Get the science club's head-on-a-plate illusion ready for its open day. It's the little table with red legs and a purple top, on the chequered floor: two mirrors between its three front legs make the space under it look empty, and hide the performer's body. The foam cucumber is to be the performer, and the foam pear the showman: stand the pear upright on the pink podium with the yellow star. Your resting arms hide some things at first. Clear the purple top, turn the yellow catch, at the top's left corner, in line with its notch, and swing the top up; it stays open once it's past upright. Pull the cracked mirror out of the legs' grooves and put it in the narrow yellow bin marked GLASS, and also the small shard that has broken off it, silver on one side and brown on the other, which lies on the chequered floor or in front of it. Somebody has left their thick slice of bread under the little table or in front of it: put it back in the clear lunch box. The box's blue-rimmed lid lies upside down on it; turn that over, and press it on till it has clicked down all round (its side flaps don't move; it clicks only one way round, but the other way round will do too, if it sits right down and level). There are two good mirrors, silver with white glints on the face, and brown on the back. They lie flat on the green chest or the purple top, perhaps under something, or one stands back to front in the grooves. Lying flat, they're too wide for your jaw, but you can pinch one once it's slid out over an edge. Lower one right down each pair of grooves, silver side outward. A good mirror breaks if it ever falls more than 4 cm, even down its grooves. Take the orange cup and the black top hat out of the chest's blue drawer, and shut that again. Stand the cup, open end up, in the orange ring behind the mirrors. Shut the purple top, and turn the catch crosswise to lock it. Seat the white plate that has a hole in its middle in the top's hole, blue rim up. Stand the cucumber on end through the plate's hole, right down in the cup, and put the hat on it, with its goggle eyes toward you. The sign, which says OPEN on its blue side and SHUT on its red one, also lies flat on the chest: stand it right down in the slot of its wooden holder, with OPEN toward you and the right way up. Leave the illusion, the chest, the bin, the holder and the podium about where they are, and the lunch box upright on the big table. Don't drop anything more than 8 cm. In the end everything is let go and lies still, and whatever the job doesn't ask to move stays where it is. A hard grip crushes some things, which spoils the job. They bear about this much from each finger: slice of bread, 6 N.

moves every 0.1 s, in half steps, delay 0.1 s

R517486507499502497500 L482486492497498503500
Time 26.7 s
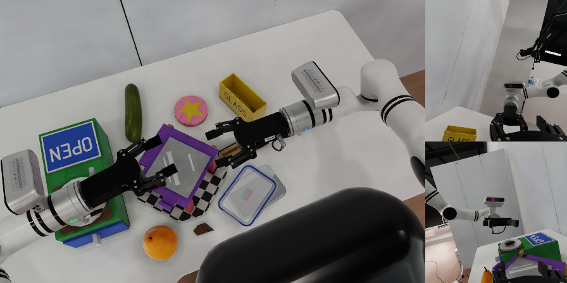C566 R496643315407515467471523593063e581607295 L477627307587494549546475415064e440612233

R532474512501502494500 L463472484493498506500
R554474517501512477500 L445472476481490520500
R565478517499520461500 L436480472466484533500
R565492511502524451500 L438494471463480541500
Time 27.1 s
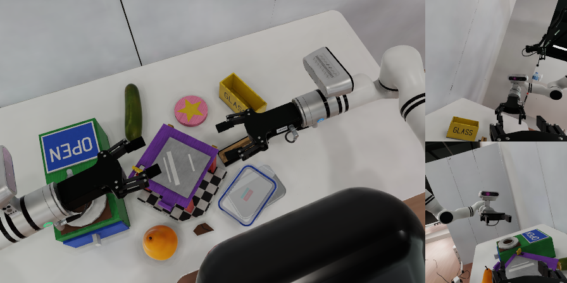C566 R502637318407525472479527594063e588608291 L469622303585508552551469420064e438612228

R557502509502526449500 L444502474462480543500e461486444
R553504508502524449500 L447504475460480542500e447476456
R553504509502524449500 L444502474460480542500
R551500509503524447500 L444502474460480544500
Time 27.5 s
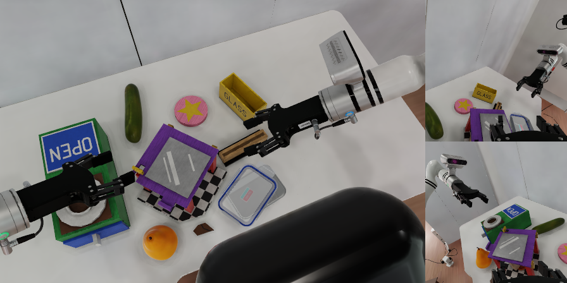C566 R513636319419557487507532594063e600606286 L458621298570546555571464440064e431609220

R551500509503522447500 L446500474460482544500
R550496511503520447500 L446500474460484544500
R550494511503520447500 L446498474460484544500e425408533
R550492511505520448500 L445496476460484544500e429394539
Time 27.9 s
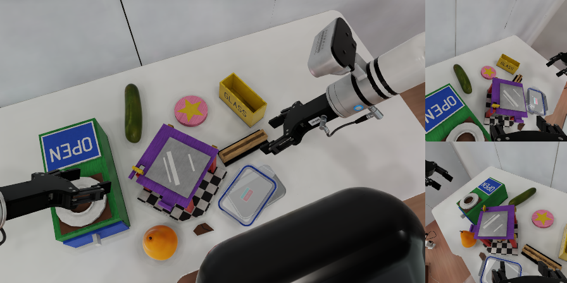C566 R523636320444583498535526590063e603597295 L448622292545578544588471462064e419598224

R549492512502520449500 L440492477461484544500
R545490513502518451500 L442490477461484544500
R541488511503518453500 L448490480463484541500
R529490508502514464500e462430549 L461490485471490531500e488416547
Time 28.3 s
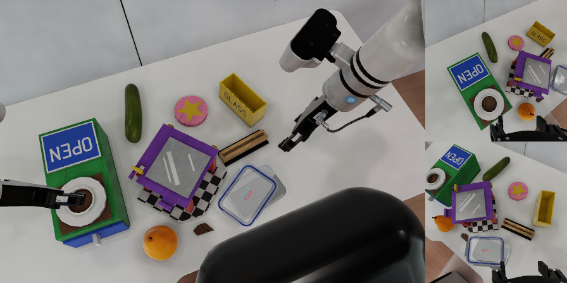C566 R533635321478597503556510582063e594586310 L437622287515597521597489481064e410579234

R521492507502508475500e479434534 L472492490480492522500e491426527
R511492509503504488500 L482492497491494511500
R502496505 L495494502
hold
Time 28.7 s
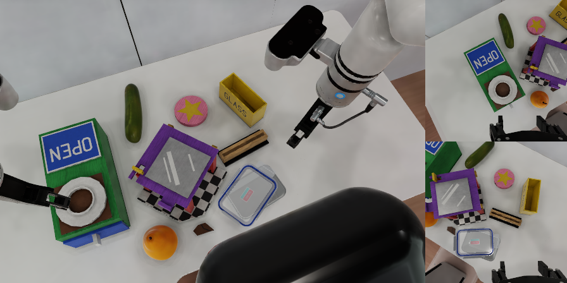C566 R537634322493600505562500579063e589576316 L432621285501600509599500486064e408568241

hold
hold
R484508487501496503500
R466516472502490505500
R439528450504482511500
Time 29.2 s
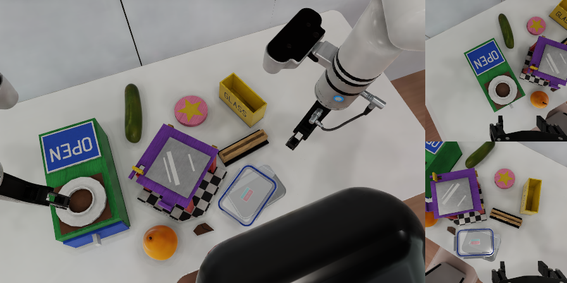C566 R536635320492600506560500580063e588577316 L432621285501600509599500486064e408568241

R423536436506478516500e470522498
R409538428504474517500e458524497
R407534432504476515500
R404532429505478513500
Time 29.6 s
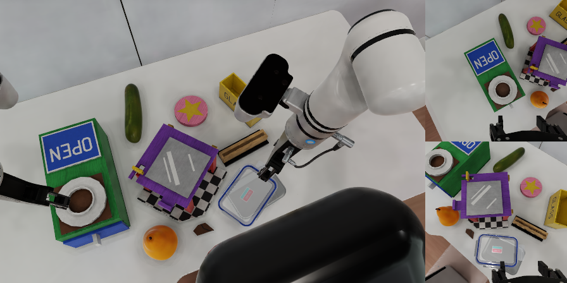C566 R521643308482598508548502588063e581582315 L432621285501600509599500486064e408568241

R403530426505478513500
R405528422504478515500
R409530417504478515500
R406530425504478515500
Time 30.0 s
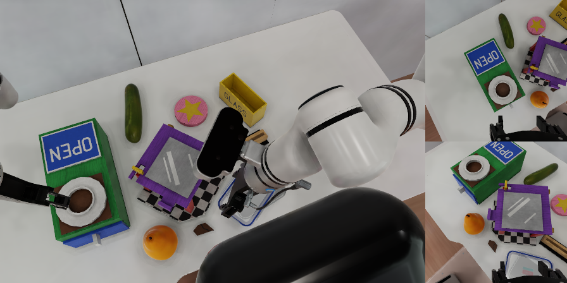C566 R503649294473596509535501594063e567589312 L432621285501600509599500486064e408568241

R400530433504478515500
R399530441505480513500
R398528443503480512500
R418520454502484510500
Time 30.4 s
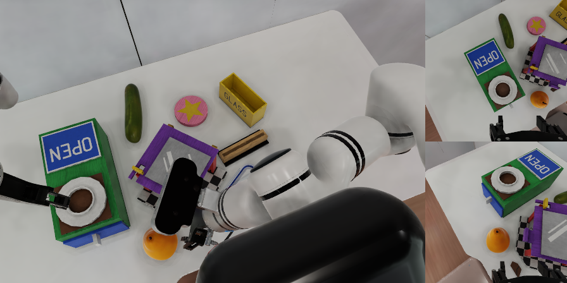C566 R483656283463593508521500598063e555594306 L432621285501600509599500486064e408568241

R438516462502488510500
R468508478502492505500
R490502489e489488504
Re494486508
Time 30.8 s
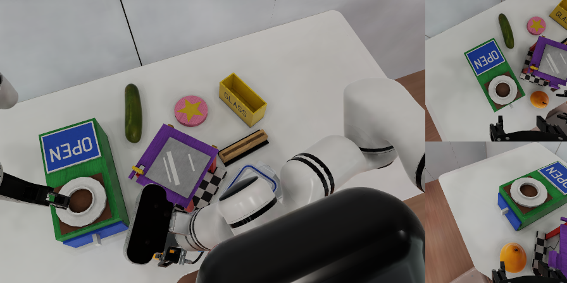C566 R473659277458591506514500599063e548595302 L432621285501600509599500486064e408568241

hold
hold
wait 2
R491516501
R483534504
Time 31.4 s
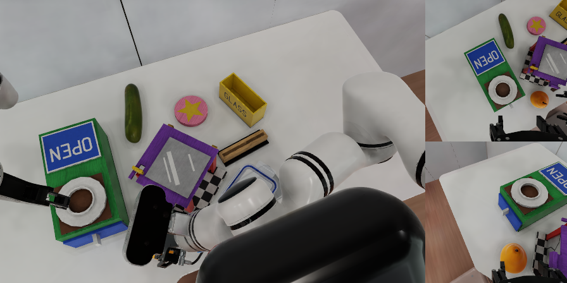C566 R473660277458591506514499599063e547594303 L432621285501600509599500486064e408568241

R478546501
R476550501e488496497
R477552503e484492497
R475544502
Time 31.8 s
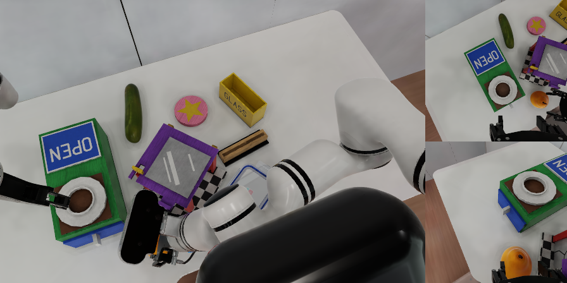C566 R469669278459591507514499599063e546595302 L432621285501600509599500486064e408568241

R481534498
R485526496
R493514495497500501460e490490502
R498504495498500499460e493488506
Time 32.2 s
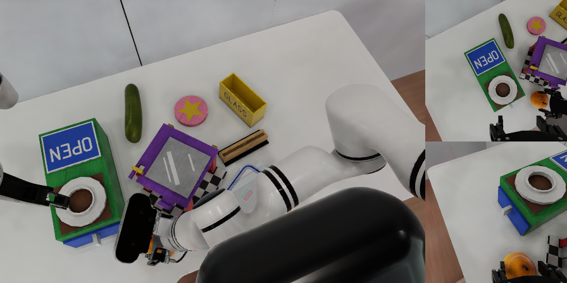C566 R466676278458591506514500599058e544595300 L432621285501600509599500486064e408568241

R497498501500500500468
R498498499500500500470
R499500497500500500471
R499500497500500500471
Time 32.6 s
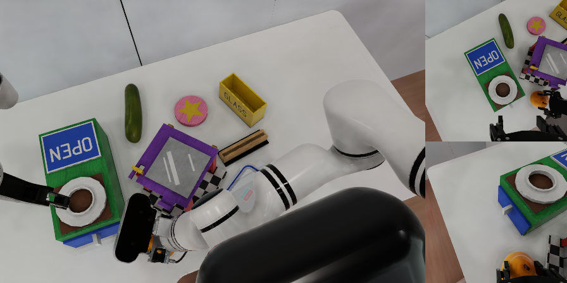C566 R465676278459591506514500599049e543593301 L432621285501600509599500486064e408568241

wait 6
R499478502 L488508493
R499456502 L478514486
R489424510 L461522475
R482406521500502500490e475436528 L452528471e474484430
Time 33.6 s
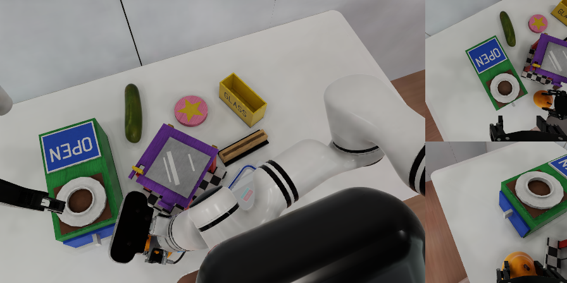C566 R465670278459591506515501599049e542591302 L429623283501600509599500486064e407569237

R473394528502504501490e469424526 L454526471e476476433
R473392532 L460516476
R471392531503504499490 L481510488
R472392534503506499490 L495504496
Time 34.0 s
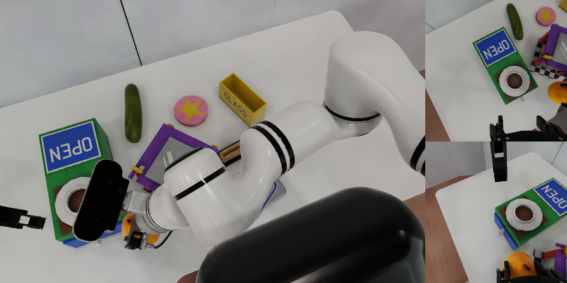C566 R459648282459591507517501599049e537578306 L422627278501600509599500486064e404566227

R481398550503508499490 Le496482494
R489406567502512501490 Le495480491
R508432593503518499490
R520454605503520499490
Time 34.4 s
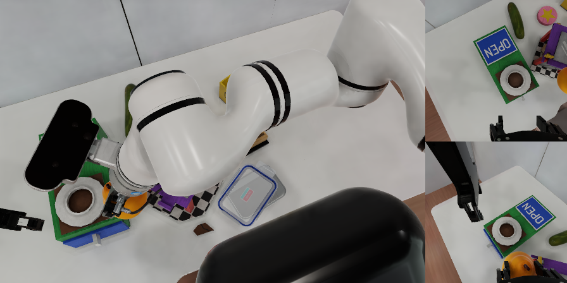C566 R456629293459591510524500597049e535566309 L421627278501600509599500486064e403565225

R532478612503522499490
R538492614500524500490
R542500614501524498490
R542498616501524498490
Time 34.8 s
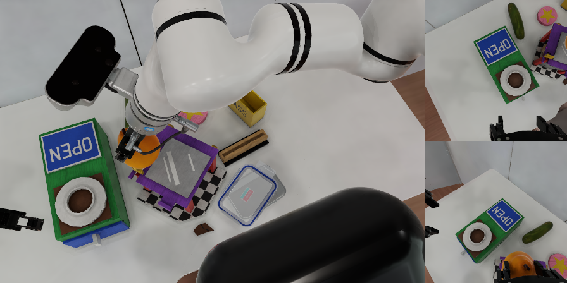C566 R462625315462591517538498592049e542562314 L421627278501600509599500486064e403564225

R539498612502522501490
R541500613502524501490 Le497488497
R541502613500524500490 Le498488495
R541500613500524500490
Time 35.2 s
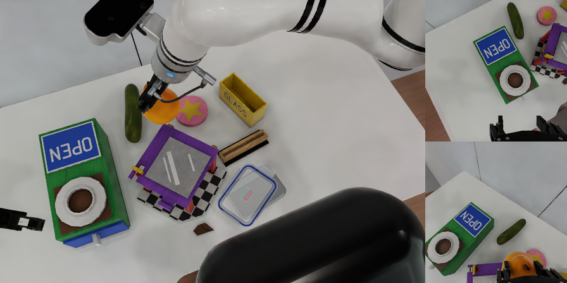C566 R470625337466591524552497585049e548562317 L422627278501600509599500486064e403563225

R537522605502524501490
R535542600503522499490
R529576574501518498490
R518596549500514500490
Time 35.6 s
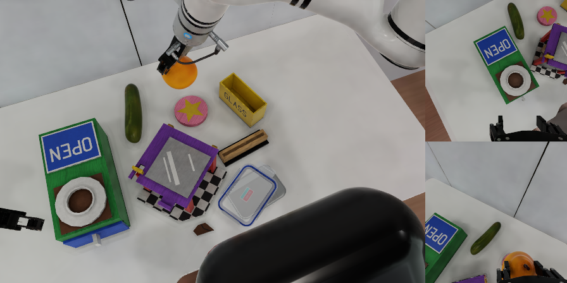C566 R477631359471591531565496576049e550564317 L421627278501600509599500486064e403563225

R508616521498508499490
R504620511498506499490
R500616500498504499490
R502608501
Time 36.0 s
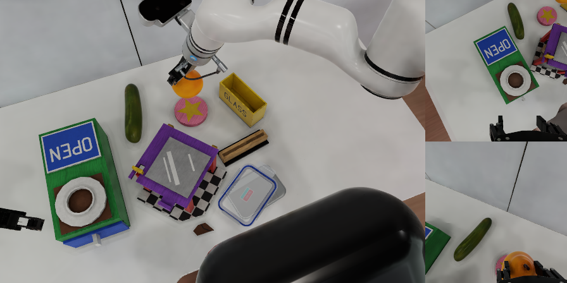C566 R479652364473591532570496571049e548574314 L421627278501600509599500486064e403563225

R501586498
R500570496500502500490
R497536497
R497512497
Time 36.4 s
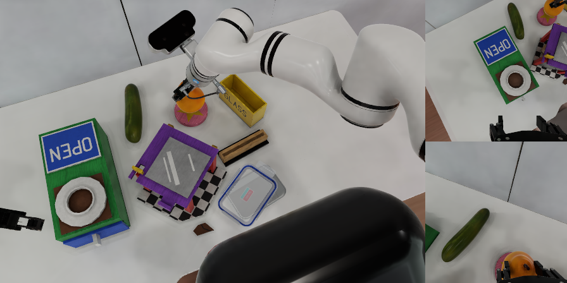C566 R480668365474591532571496570048e543580310 L421627278501600509599500486064e403563225

R496498500
hold
hold
R500504500
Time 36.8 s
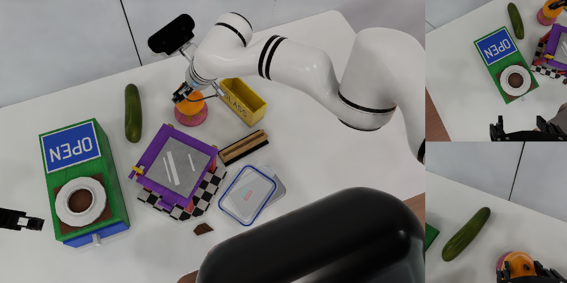C566 R479669364473591532571496570048e543581309 L421627278501600509599500486064e403563225

R500508500
R500510500
R499508502
R497508501
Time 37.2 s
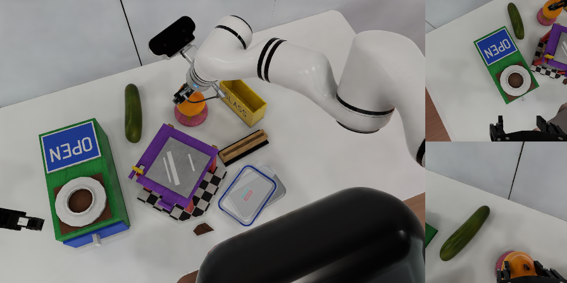C566 R480671365474591533571495570048e542581308 L421627278501600509599500486064e403563225

R496508498
R495508496
R496508498
R496508498
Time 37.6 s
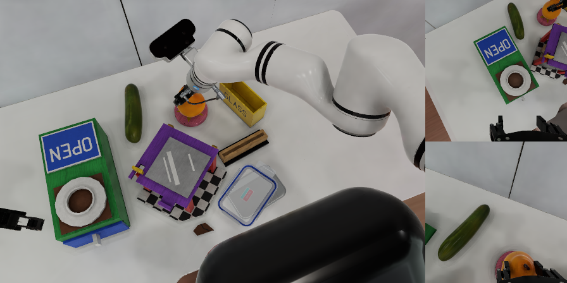C566 R479672365474591533571495570048e541582307 L421627278501600509599500486064e403563225

R500500500
R500500500
R502500501
R500498500
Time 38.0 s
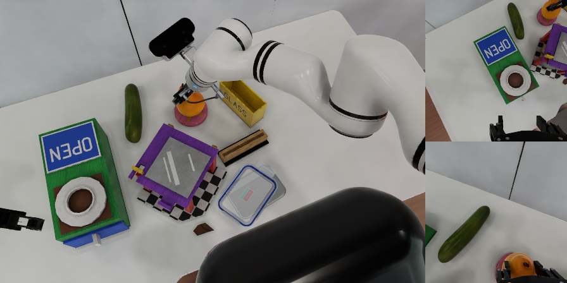C566 R479672365473591533571495571048e540581307 L421627278501600509599500486064e403563225

hold
hold
hold
hold
R500498500502500501516 L510516511497498501485
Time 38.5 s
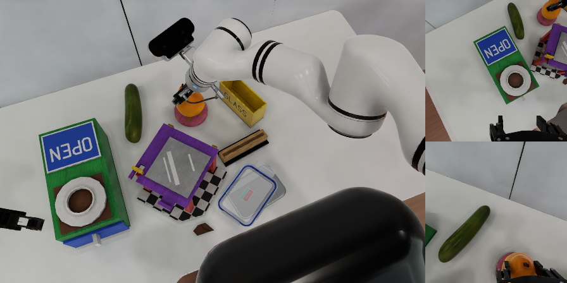C566 R479672365473591533571495571048e540581307 L421627278501600509599500486064e403563226

R500498500502500501516 L523532523496496500485
R506500502501500498513 L543554542496496500483
R507500503 L554568552494492499491
R507480494 L562574557492492499495
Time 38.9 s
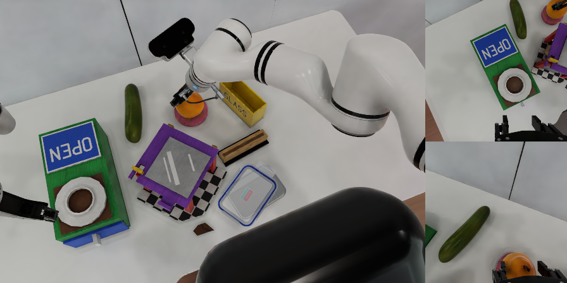C566 R479672365474591533571495570062e542582308 L426635283500600505600501491046e406567233

R510462487 L562574559494494499500
R533450488 L553560549496496500500
R546442485 L541546535496496498500
R577460487 L523524518
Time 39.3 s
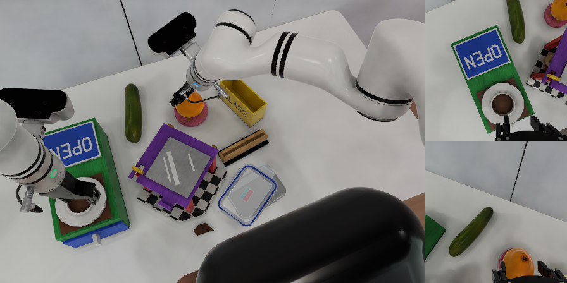C566 R481663360473591532571496571062e551581313 L437649293500600501600500496043e413575246

R604482490 L508508506
R625500493
R623502492
R621504491
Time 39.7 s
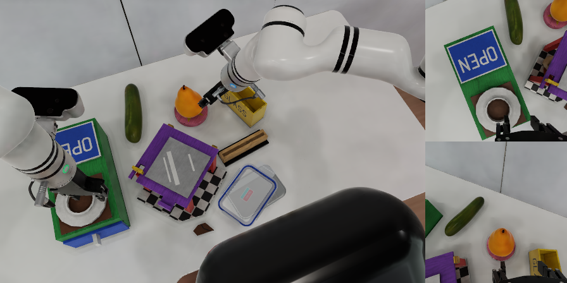C566 R499659357472590533570496571062e572581316 L439651295500600500600500496043e415576248

R622504489
R620504489
R620502489
R619502486e606496450
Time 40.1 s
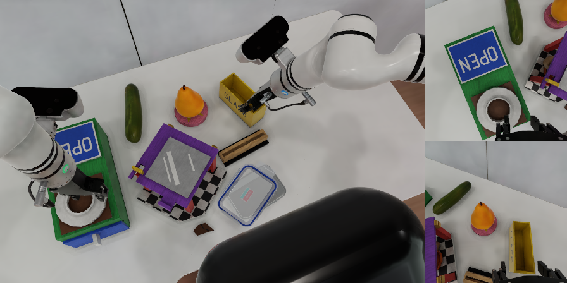C566 R521659353473590533570495571062e594580313 L438651295500600500600500497043e415576248

R619502486e601494441
R616506482
R613504481
R591502487
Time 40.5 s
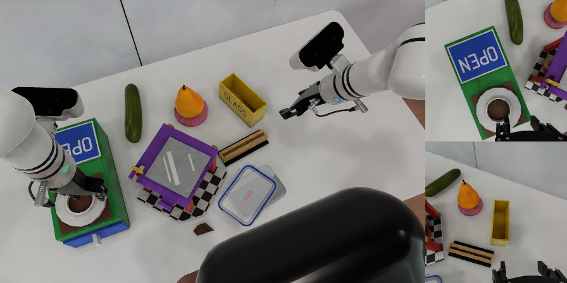C566 R543659350473590533570495571062e612578303 L438651295500600500600500497043e415576248

R569502491
R535502495
R514502497
hold
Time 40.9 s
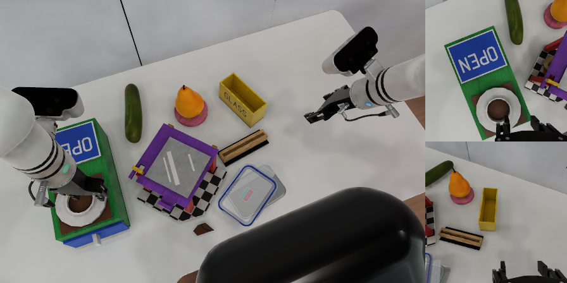C566 R555659348474591533571495570062e621574296 L438651295500600500600500497043e415576248

hold
hold
L502514501
L502528501
L502544496
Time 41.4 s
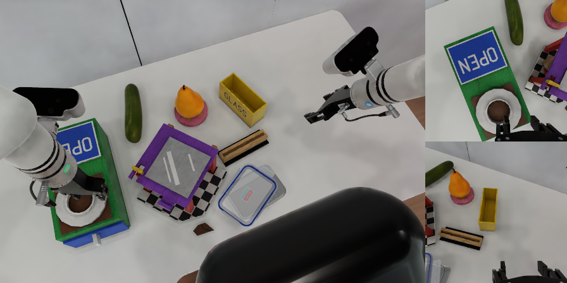C566 R555659348474591533571495570062e621574296 L439652295500600500600500496043e415577248

L502552496
L502548496
L503540499
L501522498
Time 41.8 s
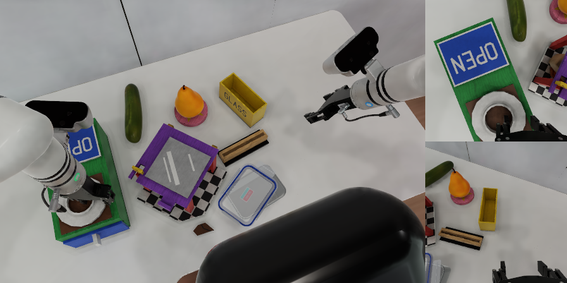C566 R555659348474591533571495570062e621574296 L439661295500600500600500496043e417581247

L501508498
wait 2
L501504498
L501506498
L501506498
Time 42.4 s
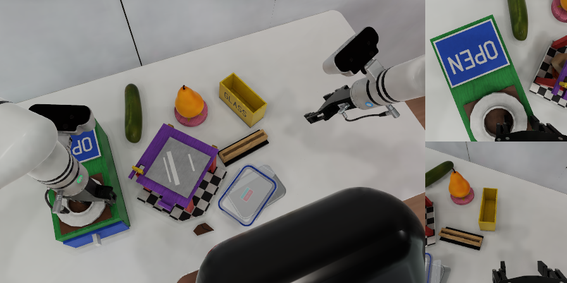C566 R555659348474591533571495570062e621574296 L439663295500600500600500496043e417583247

L500506500
L498508499
L499508497
L499508497
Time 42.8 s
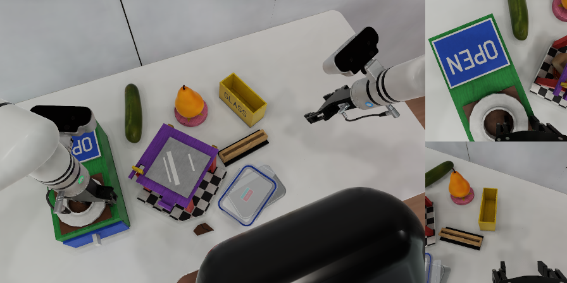C566 R555659348474591533571495570062e621574296 L439664295500600500600500496043e417583247

L500500500
hold
L500498500
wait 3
L501500498500500500470
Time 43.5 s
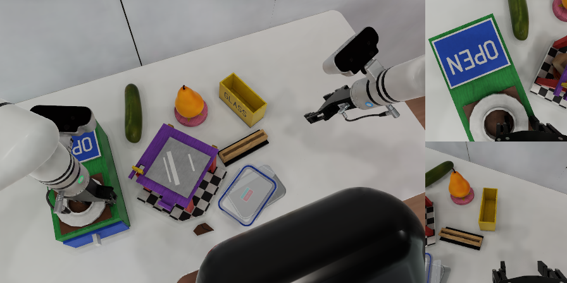C566 R555659348474591533571495570062e621574296 L439664295500600500600500496043e417583247

L501500498500500500470
L500500500500500500480
L498500499500500500488
L499500497500500500488
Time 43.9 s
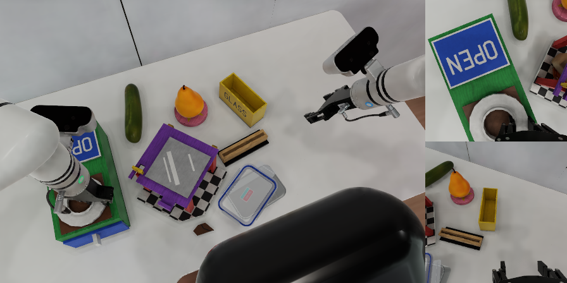C566 R555659348474591533571495570062e621573295 L439664295500600500600500496026e417583247

L498500499500500500488
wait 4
R491492492494498508495 L501480498
R484486482489496519495 L503460497
R478476471482496532485 L531444489508502482490
R472472458475496539488 L557440479513502464490
R465466455470496546488 L570448465513502454490
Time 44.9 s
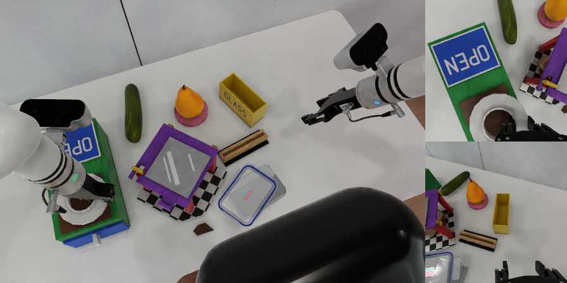C566 R550655343457587523566513574051e624572292 L444655294510599504599491495026e415581243

R462464451467496547494 L579454462515502450490
R458464445466496549500 L585456465517502446490
R455464444465494550500 L588456468517502446490
R455464444465492550500 L590456484517500446490
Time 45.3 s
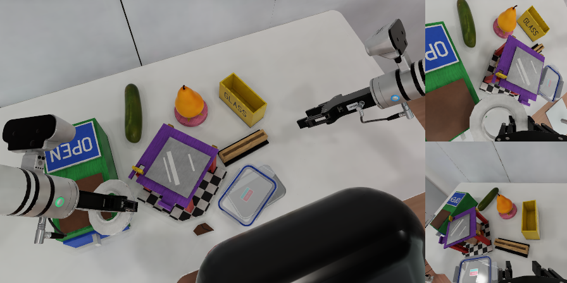C566 R543648334430572503552548571043e625577287 L460645288544588515590457489026e411586228

R452460445467492551500 L595454497517502444490
R451458446468492549500 L595452506517502444490e545566465
R450458448468490549500 L597452507517502444490e554568475
R451458451471490548500 L600452515516502444490
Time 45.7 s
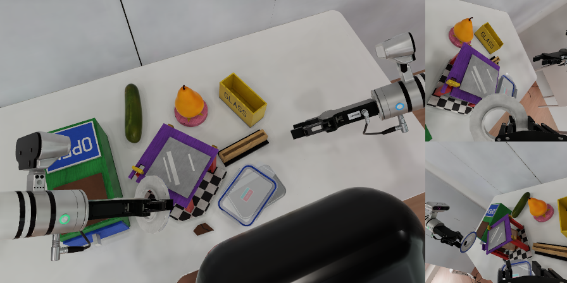C566 R535640324411542486527576559042e619588287 L479635288574563523567429479026e417597218

R452458449471490548500 L598450525516502444490
R463466460477492538500 L598448540517502446490
R470476470482492527500 L598450546516502448490
R483486484492496514500 L594450549516504448490
